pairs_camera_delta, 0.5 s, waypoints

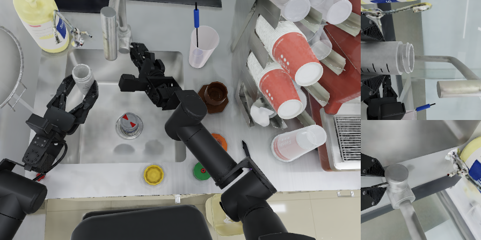R -152 -247 943, -49 -71 52, 39 -70 -59, 17. L -265 -112 788, 39 -87 31, 91 41 0, 52. Camera 1165, 12 -29 -95

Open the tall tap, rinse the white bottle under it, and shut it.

R: position x=-13 y=+13 z=+22 rotation rx=-3.2 ry=-1.7 rz=+0.9 grip=-1 | L: position x=+0 y=+0 z=+0 grip=-42
